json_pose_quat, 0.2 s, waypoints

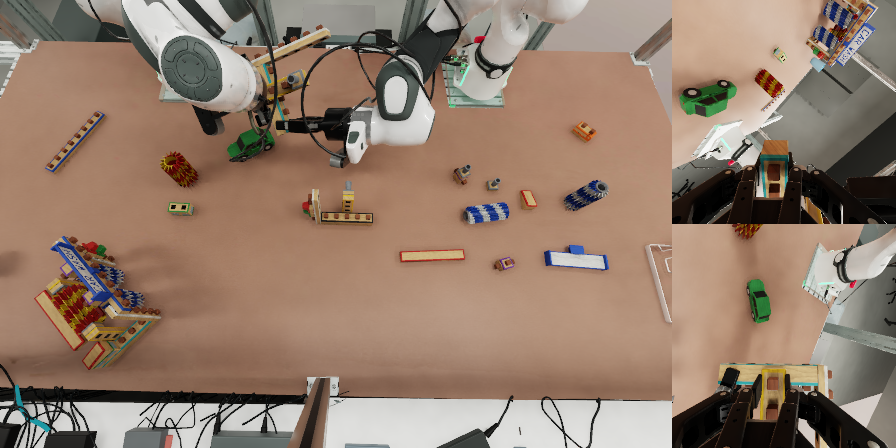R 341 -147 360, -60 0 -80, -76 -32 56, 31. L 356 -111 275, -14 -97 -21, 64 -25 73, 32. Camera 839 24 935, -32 0 -95, -1 100 0
{"right": {"position": [0.341, -0.147, 0.360], "rotation": [0.183, 0.773, -0.552, -0.255], "gripper": 0.031}, "left": {"position": [0.356, -0.111, 0.275], "rotation": [0.568, 0.745, 0.224, -0.268], "gripper": 0.032}}

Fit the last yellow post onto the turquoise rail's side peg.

{"right": {"position": [0.349, -0.141, 0.351], "rotation": [0.182, 0.769, -0.559, -0.252], "gripper": 0.000}, "left": {"gripper": 0.000}}
